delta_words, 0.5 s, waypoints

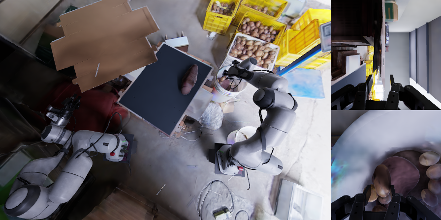R 563 1172 665, -19 97 17, 86 25 -45, 44. L -683 843 344, 44 -3 90, 0 -100 -3, 40. Camera 1466, -4 96 27, 100 4 0

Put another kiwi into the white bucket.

R right 5 down 8 away 9 tipaway 1 cw 1 tipright 1 open 1 L tipaway 0 close 1
